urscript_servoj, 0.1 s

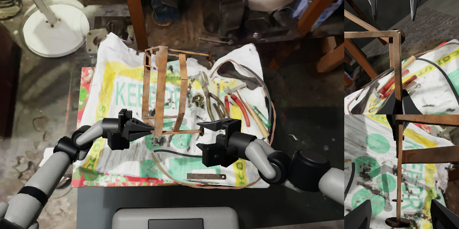R joints -29 78 -62 -131 -3 -4 -11, 360 -65 236, 40 74 -54, 81 -2 58, 53. L joints -13 37 -33 -72 20 -66 -65, 390 61 189, -4 -100 -5, -82 7 -57, 4. Camera 183 13 833, 37 -1 -93, -2 -100 0
servoj([-0.5089, 1.3578, -1.0806, -2.2945, -0.0557, -0.0634, -0.1920]) # right
rq_move(103) # right
servoj([-0.2188, 0.6480, -0.5826, -1.2515, 0.3555, -1.1491, -1.1326]) # left
rq_move(244) # left

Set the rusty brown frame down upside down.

servoj([-0.5078, 1.3406, -1.0819, -2.2913, -0.0539, -0.0419, -0.1951]) # right
rq_move(105) # right
servoj([-0.2189, 0.6470, -0.5807, -1.2463, 0.3574, -1.1506, -1.1360]) # left
rq_move(255) # left
